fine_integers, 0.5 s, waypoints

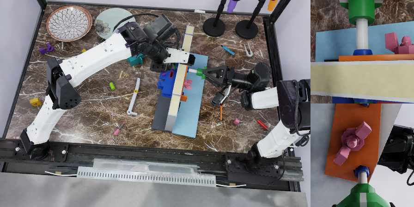R 295 -197 171, 17 99 0, -30 5 95, 45. L 311 -75 181, 14 -52 -84, -96 15 -25, 16. Camera -156 -26 926, 39 1 -92, 6 -100 2
29454,-19724,17073,-1354,20018,19569,4539,31057,-7485,18081,17501,-22028,7567,1601

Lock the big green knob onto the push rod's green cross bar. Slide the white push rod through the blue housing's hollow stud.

29588,-19189,17170,-1164,20088,19732,3374,31057,-7486,18081,17512,-22034,7560,0
